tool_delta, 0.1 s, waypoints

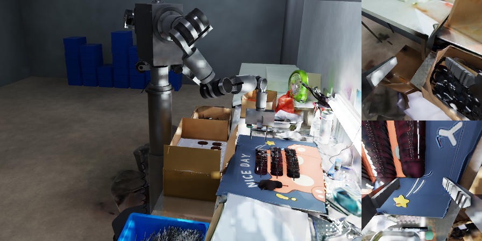R 410 697 1654, 0 100 0, -98 0 20, 68. L 175 632 2468, 69 67 28, 36 3 -93, 78. Base. Camera 923, 0 34 94, 100 0 0

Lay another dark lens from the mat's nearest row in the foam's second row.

R500484526500500500498 L500500500500500500500 B500500500
